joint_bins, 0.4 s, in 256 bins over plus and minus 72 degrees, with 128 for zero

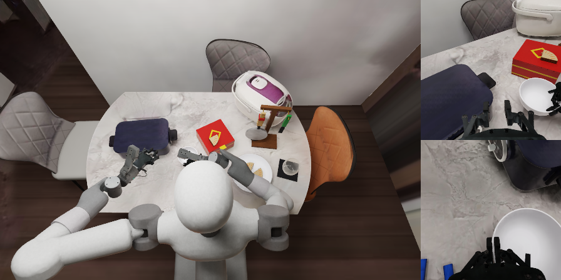R joints 32 19 -53 -110 7 58 37, 350 133 79, 20 68 -70, 98 -17 11, 3. L joints -40 113 75 -132 -79 -16 -7, 371 283 201, 82 -46 -34, -49 -87 0, 23. Camera -95 -10 1202, 47 1 -88, 0 -100 -1

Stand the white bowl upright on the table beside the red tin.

124 128 126 132 126 121 126 0 128 128 128 128 128 128 128 81
